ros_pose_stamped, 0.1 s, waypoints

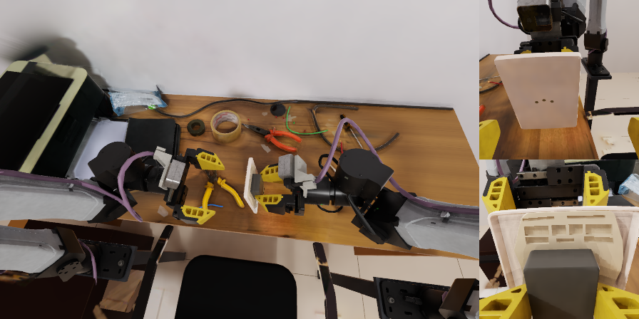R 186 -14 137, 1 98 -20, 100 -2 -5, 40. L 171 83 153, -5 -100 -3, -100 5 2, 94. Camera 54 -3 552, 42 9 -90, 11 -99 -5
right_pose: {position: {x: 0.1864, y: -0.0143, z: 0.1366}, orientation: {x: -0.563, y: -0.530, z: -0.440, w: 0.456}}
right_gripper: {position: 0.0396}
left_pose: {position: {x: 0.1705, y: 0.0831, z: 0.1527}, orientation: {x: 0.502, y: -0.515, z: 0.475, w: 0.508}}
left_gripper: {position: 0.0939}

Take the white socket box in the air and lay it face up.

right_pose: {position: {x: 0.1778, y: -0.0146, z: 0.1628}, orientation: {x: -0.514, y: -0.503, z: -0.490, w: 0.493}}
right_gripper: {position: 0.0201}
left_pose: {position: {x: 0.1792, y: 0.0599, z: 0.1567}, orientation: {x: 0.505, y: -0.501, z: 0.494, w: 0.500}}
left_gripper: {position: 0.0944}
